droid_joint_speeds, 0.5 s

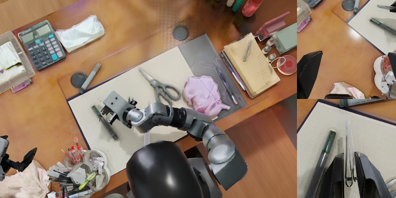R joints -50 -8 37 -6 69 54 -47, 295 68 53, 60 43 -68, 47 -87 -14, 11. L joints -124 110 -99 17 -50 30 -80, 264 315 231, 45 -48 -75, -73 -68 0, 81. Camera 107 15 944, 18 -8 -98, -42 -91 0

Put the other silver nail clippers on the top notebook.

[0.04, -0.05, -0.10, 0.00, -0.11, -0.05, 0.15, 1.00, 0.00, 0.00, 0.00, 0.00, 0.00, 0.00, 0.00, 0.00]
